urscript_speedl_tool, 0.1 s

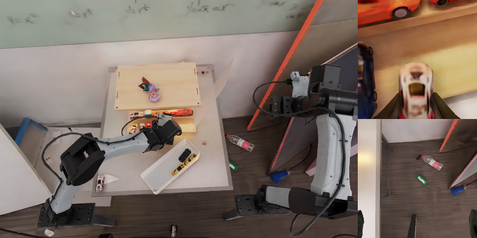R 371 635 387, -2 88 48, 100 0 4, 98. L -56 926 427, 10 80 60, 99 -1 -15, 28. Camera 956, 1 88 47, 100 -1 0

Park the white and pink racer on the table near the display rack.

speedl(in_tool([0.000, 0.000, 0.000, 0.00, 0.00, 0.00]), a=5) # right
rq_move(0) # right
speedl(in_tool([0.005, -0.009, -0.066, -0.02, 0.01, 0.10]), a=5) # left
rq_move(210) # left
